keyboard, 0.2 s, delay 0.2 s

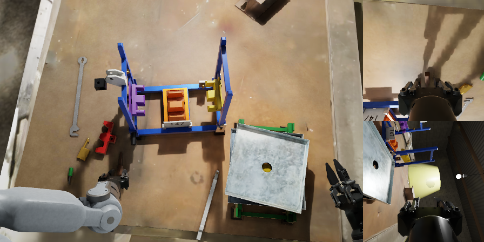R 404 915 187, -33 0 94, 10 -99 4, 41. L -205 1130 210, -1 86 50, -100 0 -1, 34. Camera 1149, 0 95 32, 100 0 0

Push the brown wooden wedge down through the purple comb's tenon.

L> x34
